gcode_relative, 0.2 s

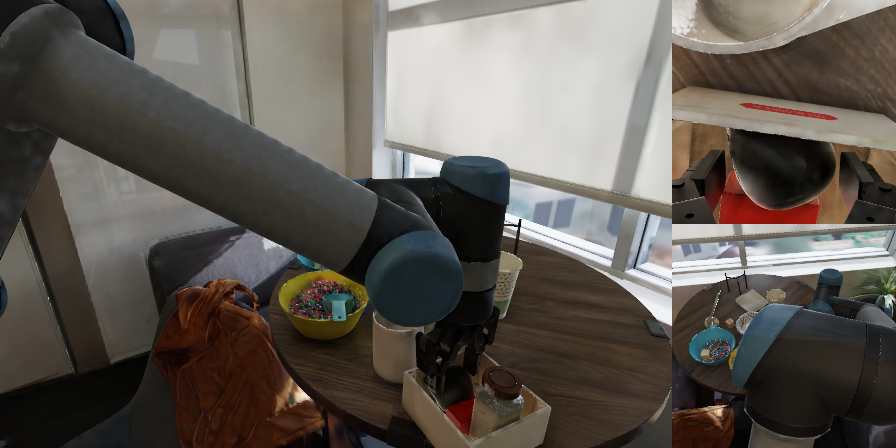R 525 -481 56, -1 0 -100, 93 -37 -1, 60. Camera 81 -611 461, 75 55 -37, 59 -81 -3

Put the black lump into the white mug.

G91 G1 X-0.6 Y-0.4 Z0.2 A0.0 B0.0 C-0.1 S19.9
